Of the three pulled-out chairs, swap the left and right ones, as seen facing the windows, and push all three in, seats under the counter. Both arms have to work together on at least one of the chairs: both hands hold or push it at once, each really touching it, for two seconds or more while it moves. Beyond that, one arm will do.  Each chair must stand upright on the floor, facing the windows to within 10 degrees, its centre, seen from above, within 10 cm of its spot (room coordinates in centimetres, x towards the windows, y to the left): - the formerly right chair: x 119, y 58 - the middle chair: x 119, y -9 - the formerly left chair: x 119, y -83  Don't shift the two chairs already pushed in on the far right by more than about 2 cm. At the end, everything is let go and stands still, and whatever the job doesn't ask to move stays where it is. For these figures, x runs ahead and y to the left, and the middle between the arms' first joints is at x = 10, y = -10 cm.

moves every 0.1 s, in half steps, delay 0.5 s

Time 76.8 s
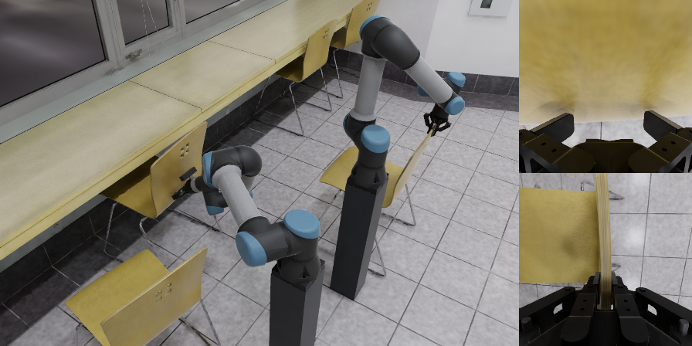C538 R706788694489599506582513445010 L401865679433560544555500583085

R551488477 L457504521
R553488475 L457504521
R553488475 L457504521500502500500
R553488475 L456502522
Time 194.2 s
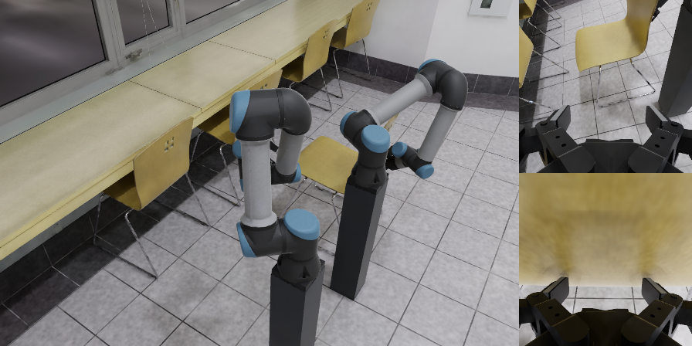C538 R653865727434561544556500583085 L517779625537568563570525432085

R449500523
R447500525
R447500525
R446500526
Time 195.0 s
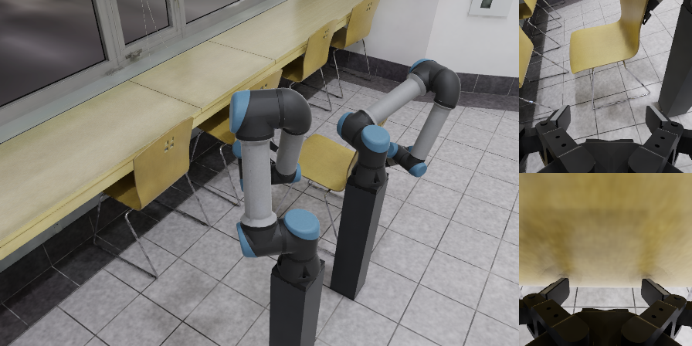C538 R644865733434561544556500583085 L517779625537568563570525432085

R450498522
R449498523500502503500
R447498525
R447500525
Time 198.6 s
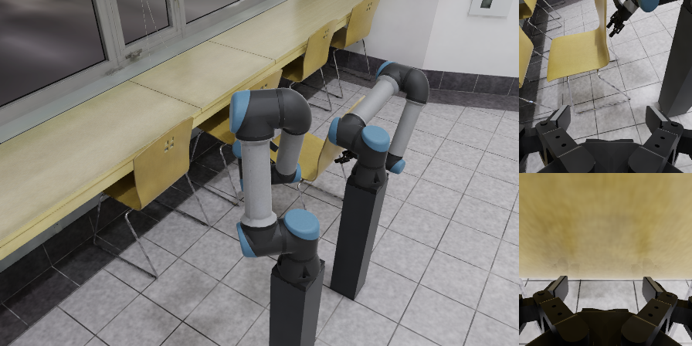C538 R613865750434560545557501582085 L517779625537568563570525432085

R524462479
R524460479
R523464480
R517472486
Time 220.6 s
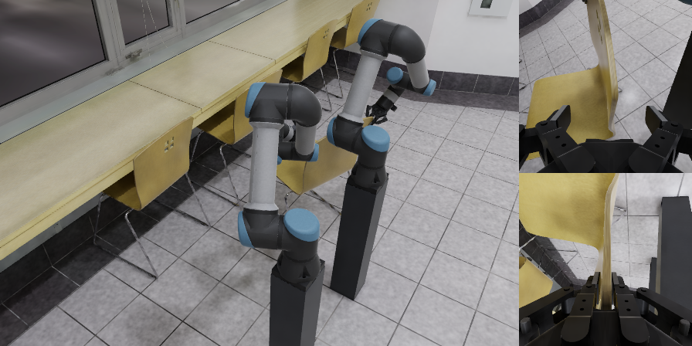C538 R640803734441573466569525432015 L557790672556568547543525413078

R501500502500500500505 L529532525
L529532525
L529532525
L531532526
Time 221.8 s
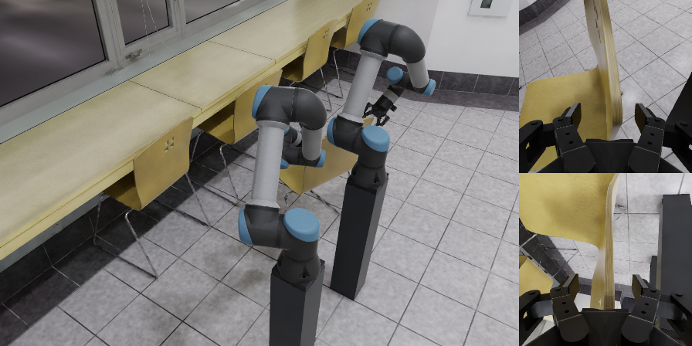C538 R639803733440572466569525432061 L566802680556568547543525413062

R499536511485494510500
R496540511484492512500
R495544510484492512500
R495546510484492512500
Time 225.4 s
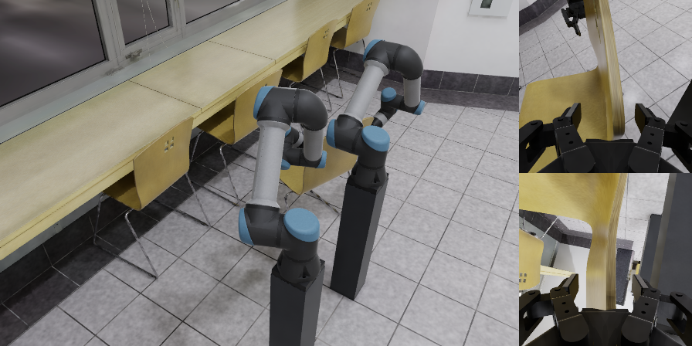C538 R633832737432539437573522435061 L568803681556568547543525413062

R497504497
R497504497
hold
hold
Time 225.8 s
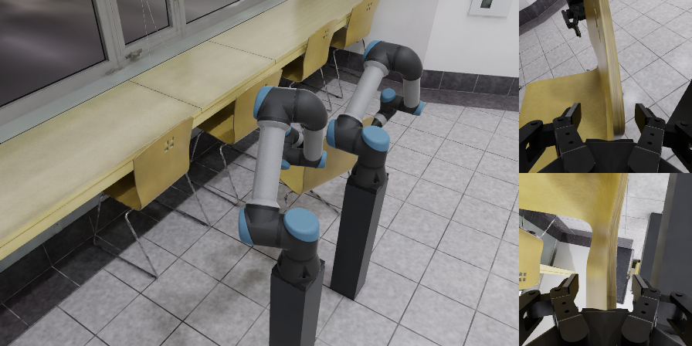C538 R632833737432538437573522435061 L568803681556568547543525413062

hold
hold
hold
hold
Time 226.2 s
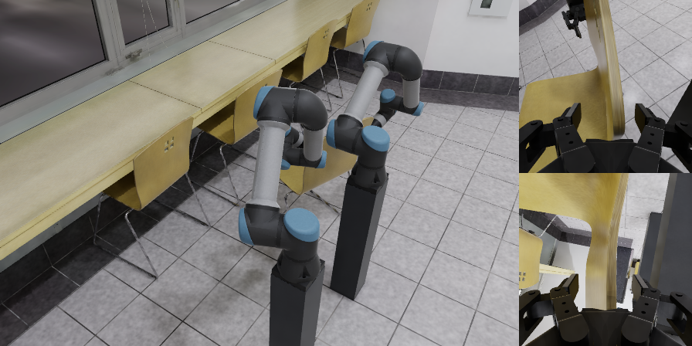C538 R632833737433537436573522435061 L568803681556568547543525413062

R500500500500500500460 L501500502500498500460
R500500500500502500460 L501500502500498500460
R500500500500502500460 L501500502500498500460
L500500500
R500500500500500500460 L502502499500500500460
R501500502499500498463 L502502499500500500469
R501500502499500498477 L502502499500500500478
R501500502500500500478 L502500499500500500478
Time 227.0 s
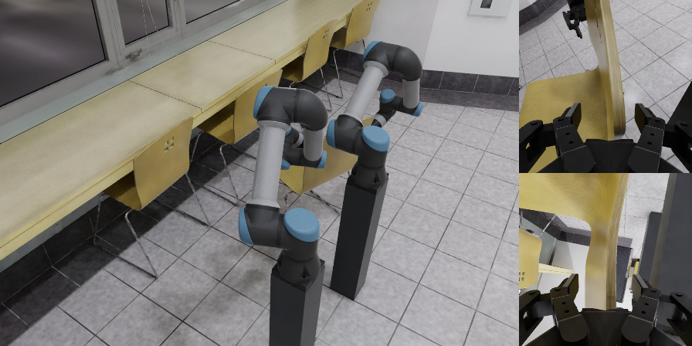C538 R632833736433537436573522436056 L568803681556568547543525413054

R501500502500500500485 L501500502500500500488
R500500500500500500487 L501500502500502500488
R500500500500500500487 L501500502500502500488
R500500500500500500487
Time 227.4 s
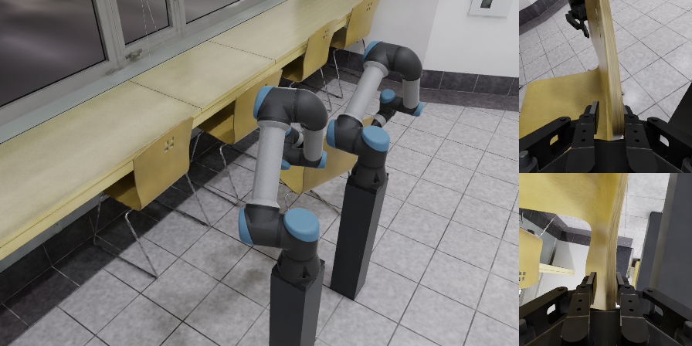C538 R632833736433537436573522435018 L568803681556568547544525413017

hold
hold
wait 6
R495492507503500503490 L495492507504500502490
R489484515505500503490 L489484515505500503490
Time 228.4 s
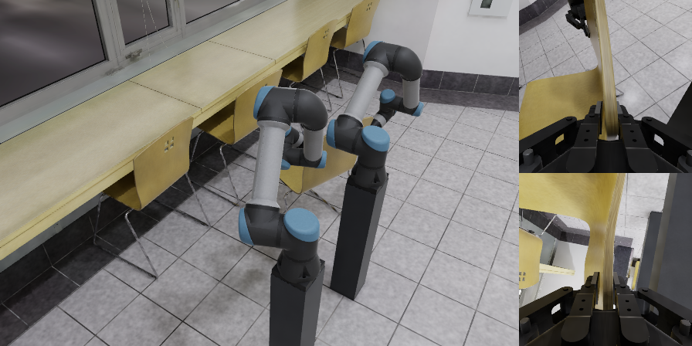C538 R632834736433537436573521435013 L568803681556568547543525413013

R484476522508500506490 L484476522508500506490
R481470527508500506490 L481470527509500508490
R475472514507500505490 L478472514508500506490
R472476501505498503490 L473476500505500503490
R467482486 L471480485
R463486479 L468484475
R461490473 L468486469504498499490
R461490470 L467486468
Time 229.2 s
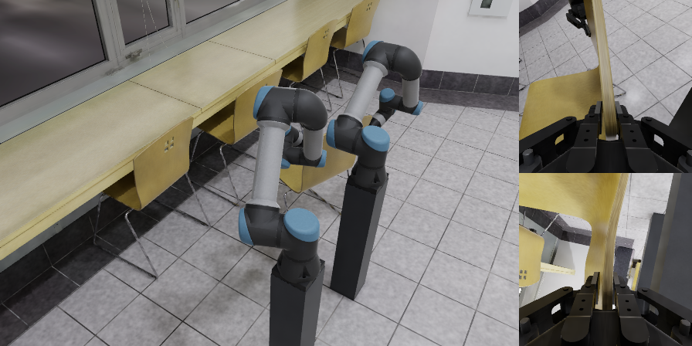C538 R630832738432537437573524436013 L566802683554569549543527414013

R460490469 L467486465
R464492471 L470486468
R464492471500498500490 L471486467
R465492469 L471486467
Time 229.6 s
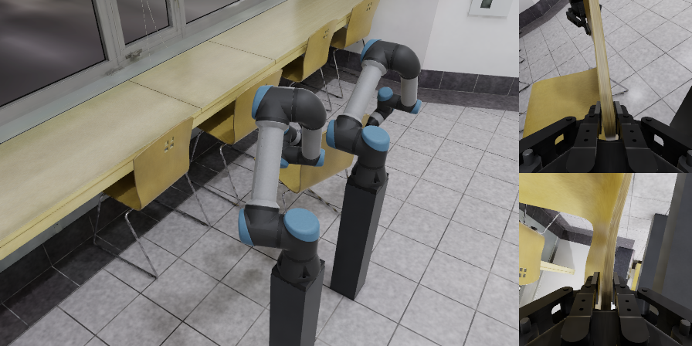C538 R627831737432537437573526437013 L563801682553569549543528414013

R464492468 L471486464503498500490
R463492466 L470486462
R464492465501498502490 L470486462
R464492465 L470486462
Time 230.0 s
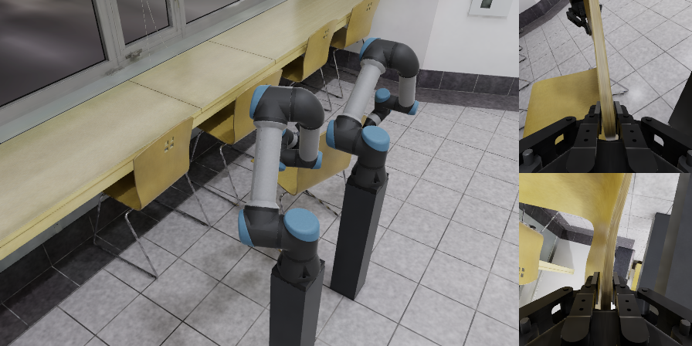C538 R623831733432538437573526437013 L559801677553569550544529415013

R464492465 L470486462
R467492468 L473488465
R467492468500498500490 L474488464504498499490
R467492468 L473488463
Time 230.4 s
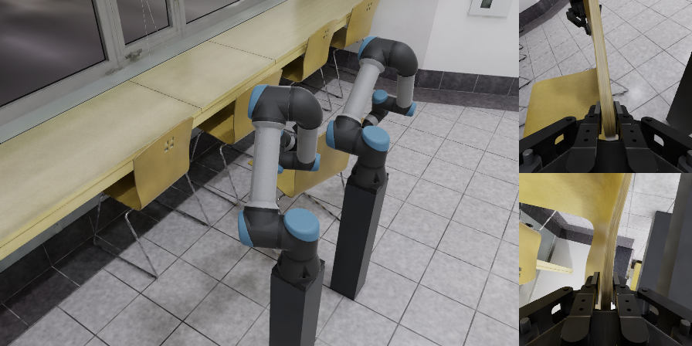C538 R619831729433537436574526438013 L556801673552569550544529415013

R465492466 L473488463
R466492464 L472488461
R466492464500498500490 L472486461503498500490
R466494464 L472486461
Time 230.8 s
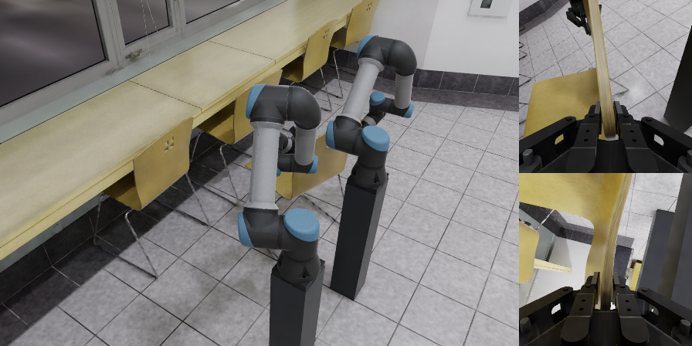C538 R615831725433537436574526438013 L553801668552569551545529415013

R466494464 L472486461
R467494465 L474488464
R467494465500498500490 L473488463
R467494465 L473488463502498499490
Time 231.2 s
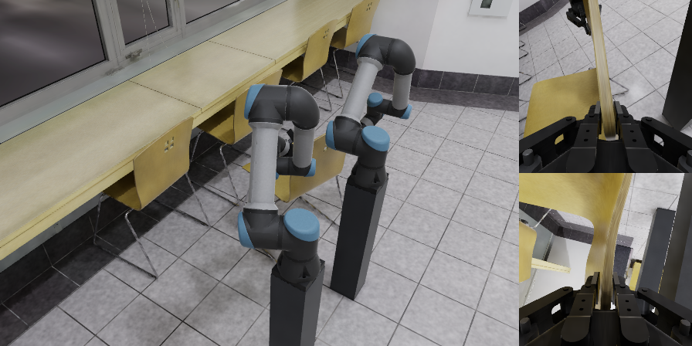C538 R612830721434537435575526439013 L549801663552569551545529416013

R467492465 L474488461
R467492465 L473488460
R466494464500498500490 L473488460
R466494464 L473490460504498499490
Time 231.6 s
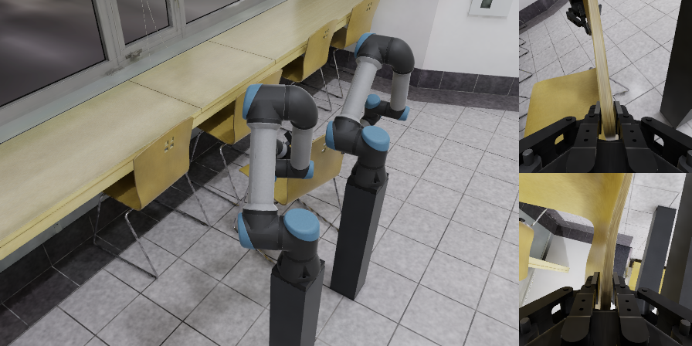C538 R608830716434537434575526439013 L546801659551569552546529416013

R466494464 L472490461
R468494467 L473490463
R467494465501498502490 L473490463
R467494465 L473488463
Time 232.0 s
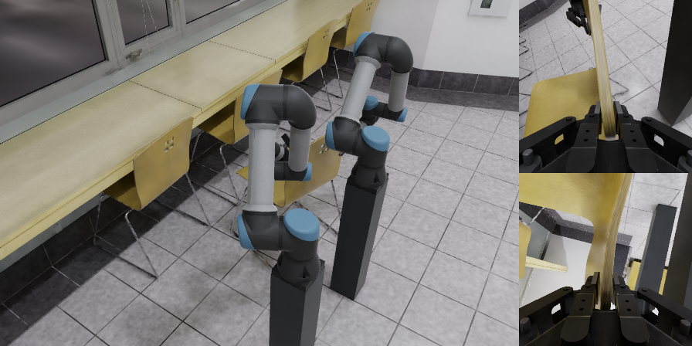C538 R604830712435537434576526440013 L543800654551569552547529416013

R467494465 L473488463503498500490
R466494464 L472488461
R466494464500498500490 L473488460
R466494464 L473490460
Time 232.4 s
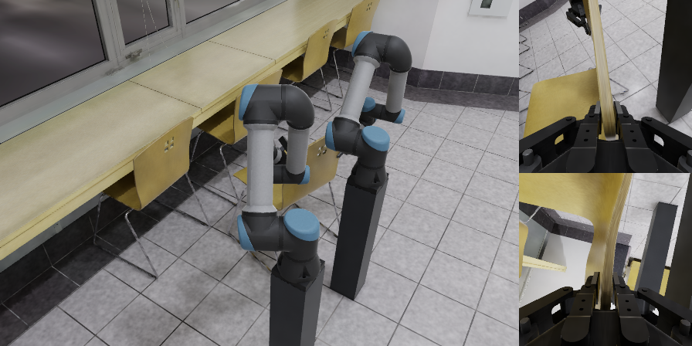C538 R601830708435537433576526440013 L540801649550569552548529417013

R466494464 L473490460
R467494465 L473490463503498500490
R467494465500498500490 L473490463
R467496465 L473490463
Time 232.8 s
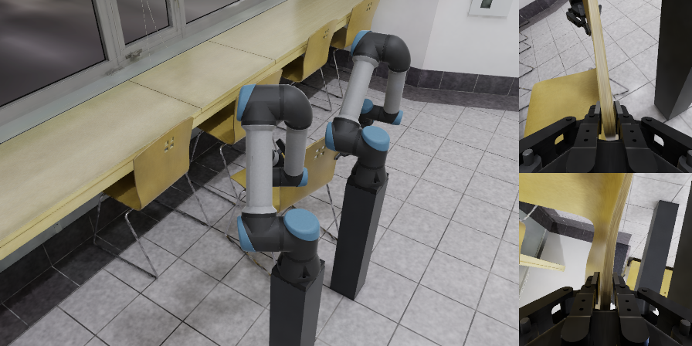C538 R597830704436537433576526441013 L537800644550569553548529417013

R467496465 L473490463
R466496464 L473490460503498500490
R466494464500498500490 L473490460
R466494464 L472490458
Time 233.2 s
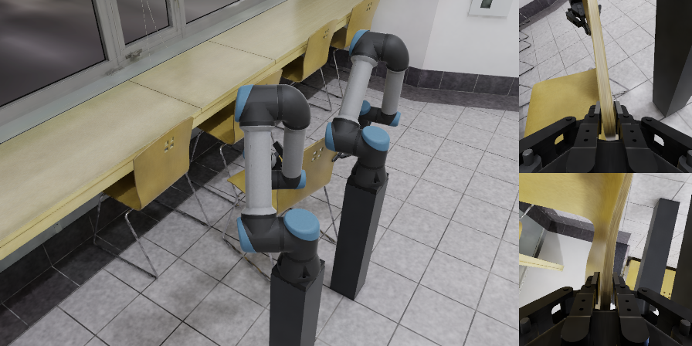C538 R593830699436537432577526442013 L534800639549569553549529418013

R466494464 L472490458
R467496465 L473492463503498500490
R467496465501498502490 L473492463
R467496465 L473492463
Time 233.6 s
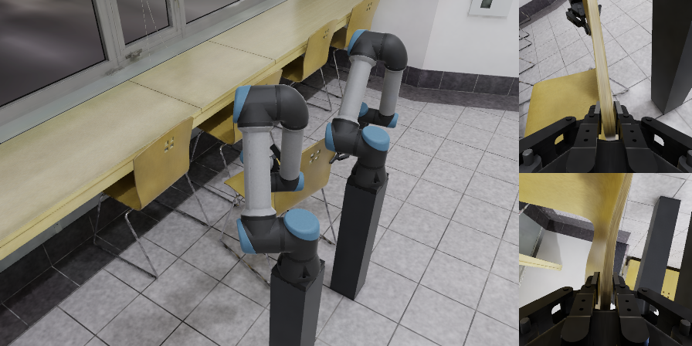C538 R590830695437537432578526442013 L531800635549569554549529418013

R467496465 L472492461
R466496464 L473492460502498499490
R466496464500498500490 L473492460
R466496464 L472492458
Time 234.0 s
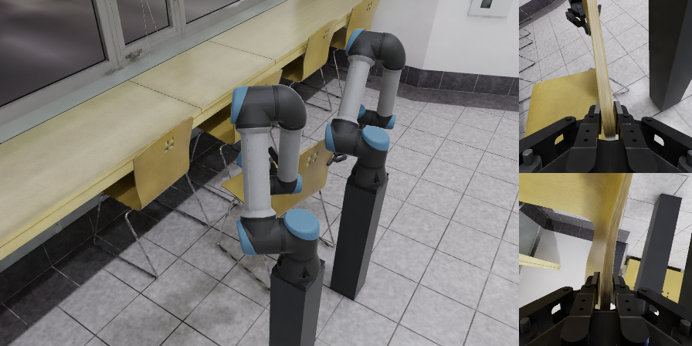C538 R586830690438537431578526443013 L527800630548569554550529418013

R466494464 L472492458503498500490
R467494465 L473492463
R467496465 L473492463
R467496465502498499490 L473492463503498500490
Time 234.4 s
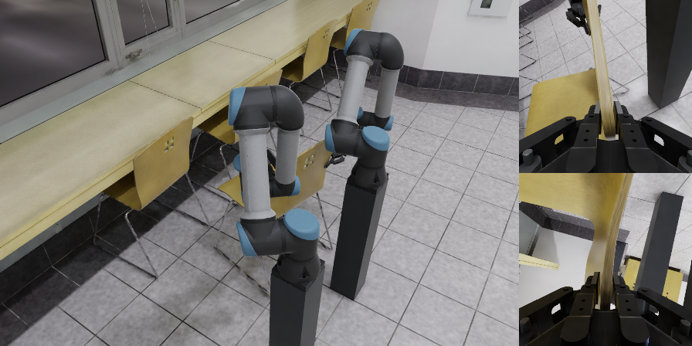C538 R582830686438537431578526444013 L524800625548569554551529419013

R466496464 L473492460
R466496464 L473492460
R466496464 L472492458
R466496464 L472492458503498500490
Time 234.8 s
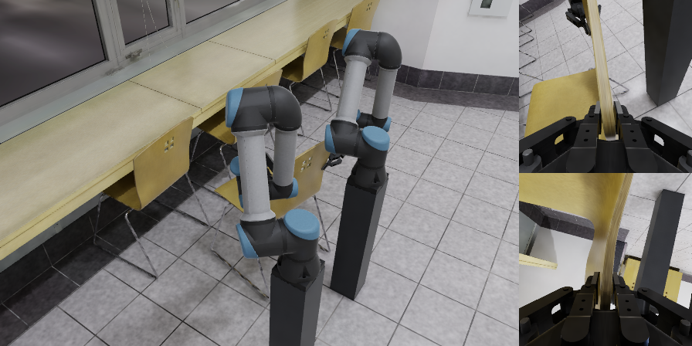C538 R579830682439537430579526445013 L521800620548569555551529419013

R466496464500498500490 L472492458
R467496465 L474492461
R467496465 L473494463
R467496465 L473494463502498499490
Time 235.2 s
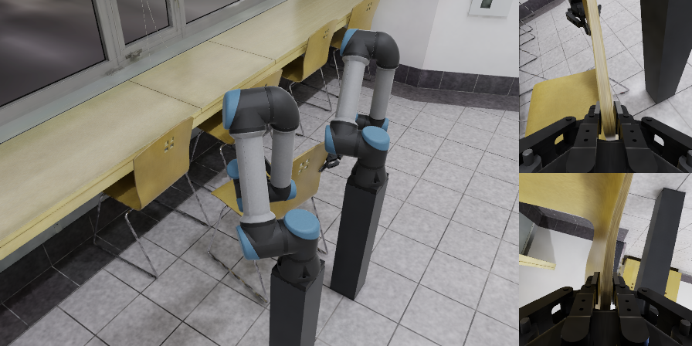C538 R575830678440537430580526445013 L518800615547569555552529420013

R465496466 L470494462
R464496465 L469494461
R461496465501498502490 L469494461
R461496465 L469494461503498500490
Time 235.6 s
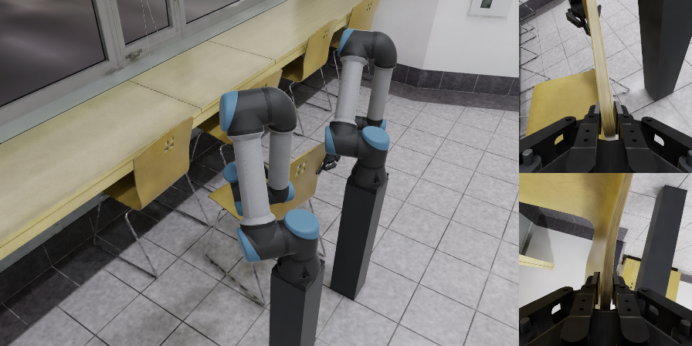C538 R571830673440538429580526446013 L515800611547569556552529420013

R461496465 L469494461
R465496466 L471494464
R464498468 L470494465
R462498469 L468494467502498499490
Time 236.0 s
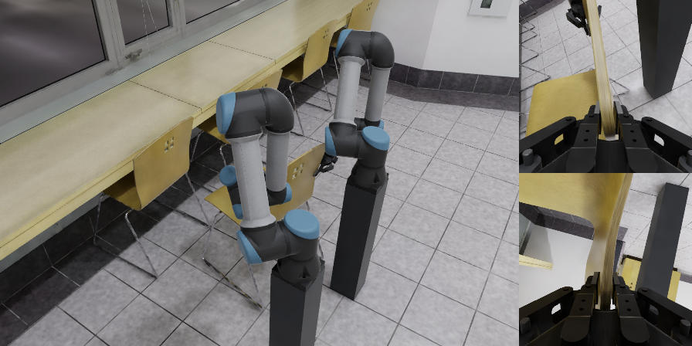C538 R568830669441538429580526447013 L511800606547569556553529420013

R461498468 L465494466
R460498469 L463494466
R458498467498498501490 L463494466
R458498467 L463494466
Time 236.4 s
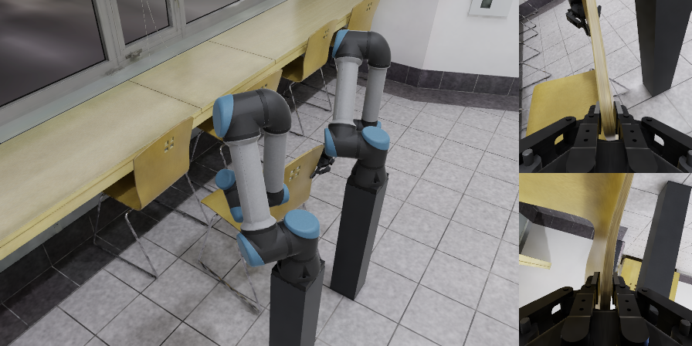C538 R563829665441538428581526447013 L508800602546568557554529421014

R457498469 L461494468501498502490
R462498472 L464494471
R462498469 L465496469
R465496466 L467496468
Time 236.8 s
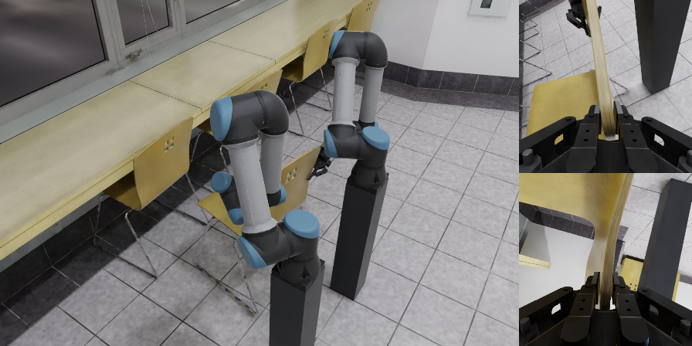C538 R559829661441538428581526448013 L504799598546568557554529421014

R466496464 L467496465
R466496464 L467494462
R466498461 L467494462
R466498461 L466494461
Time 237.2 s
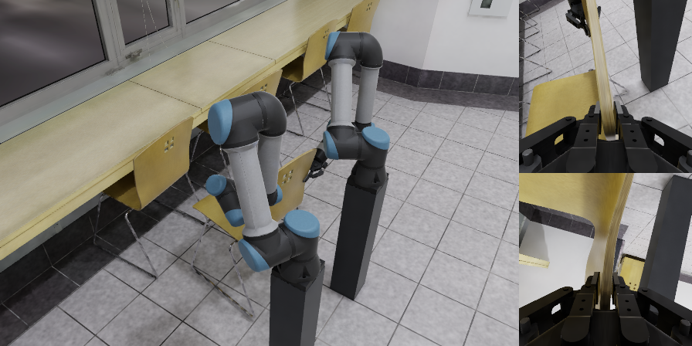C538 R554829658442537428582526448013 L500799594546568557555529421014

R466498461 L466494461
R469498464 L469494464
R469498464 L469494464
R469498464 L469494464
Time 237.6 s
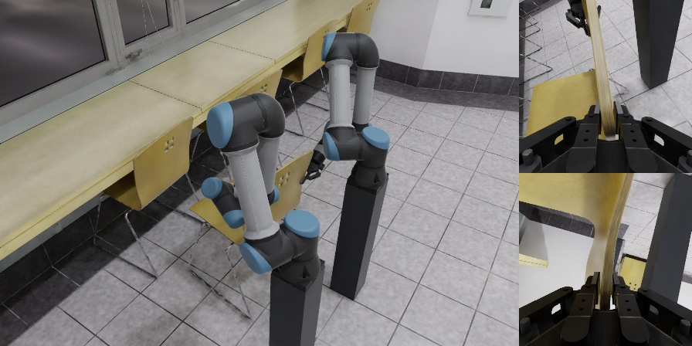C538 R551829654442537427582526449013 L496799589545568557555529422014

R467498462 L469494464
R469498461 L467494462
R467498459 L467494462
R467496459 L467494462
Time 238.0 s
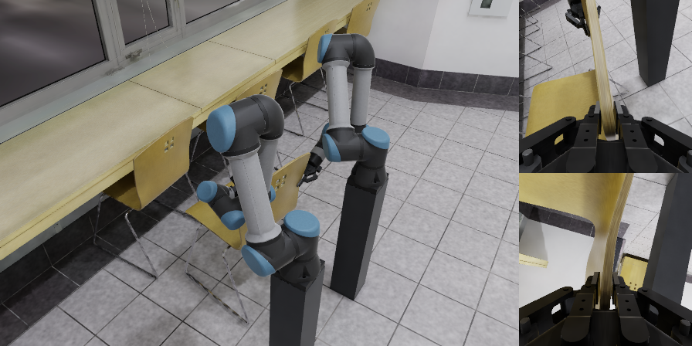C538 R547829649442537427582526449013 L493799585545569557555529422014

R467496459 L467494462
R470496462 L469494464
R470496462 L469496464
R470498462 L469496464
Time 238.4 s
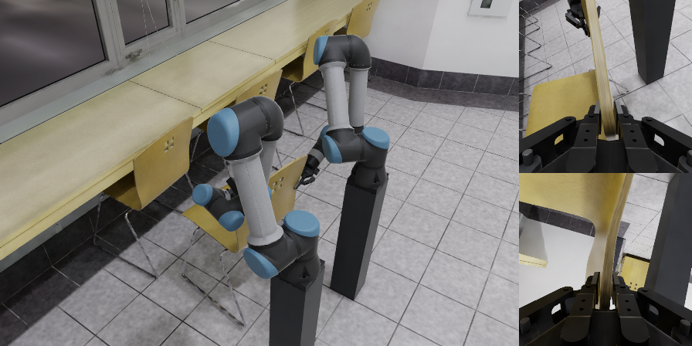C538 R543829645442537427582526449013 L489799580545568557555529422014

R469498461 L467496462
R467498459 L467494462
R467496459 L467494462
R467496459 L466494461
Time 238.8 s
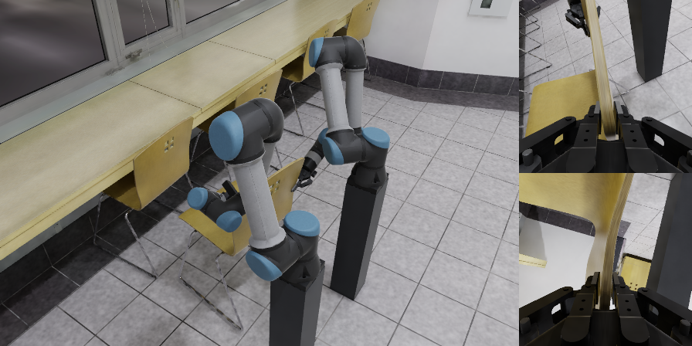C538 R540829640442537427582526449013 L486799575545568557555529422014

R467496459 L464494462
R470496462 L467494465
R470496462 L467494465
R470496462 L469494464
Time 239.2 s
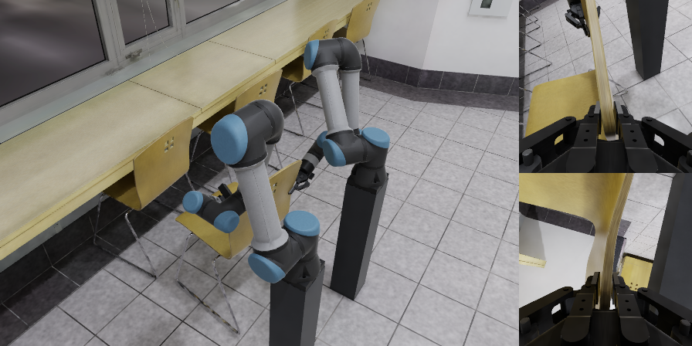C538 R536829636442537427582526449013 L482799571546568557555529422014

R469496461 L467494462
R467496459 L467494462
R467496459 L466496461
R467496459 L466496461
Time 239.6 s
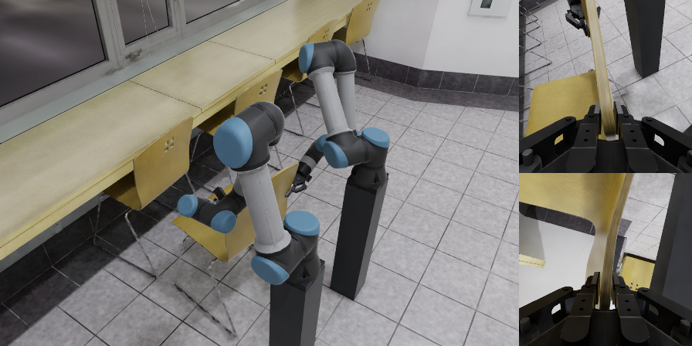C538 R533829631442538427582526449013 L479799566546568557555529422014

R467496459 L466496461
R470496462 L467494465
R469496461 L466494464
R469494461 L466494464
